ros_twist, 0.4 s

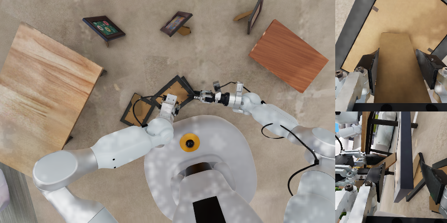R 317 -73 161, 42 90 -12, 16 -21 -96, 46. L 314 20 171, 18 -22 -96, -55 -83 8, 46. Camera 467 -19 1162, -20 8 -98, -31 -95 -1

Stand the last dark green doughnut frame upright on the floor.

right_twist: {linear: {x: -0.001, y: 0.000, z: 0.000}, angular: {x: 0.00, y: 0.00, z: 0.00}}
right_gripper: {position: 0.042}
left_twist: {linear: {x: 0.000, y: 0.000, z: 0.000}, angular: {x: 0.00, y: 0.00, z: 0.00}}
left_gripper: {position: 0.002}
